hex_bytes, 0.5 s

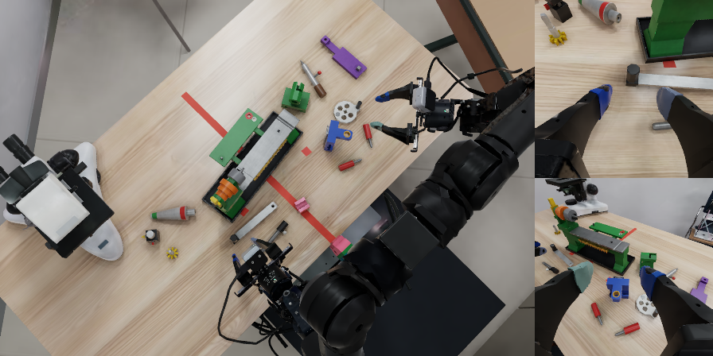R 237 1186 428, -96 23 13, 14 2 99, 53. L -55 1355 152, -57 51 65, 75 -1 66, 49. Camera 1402, 0 97 23, 100 0 0

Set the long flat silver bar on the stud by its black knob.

80080080080080080076F7EA7EF91C7D682A81AA39
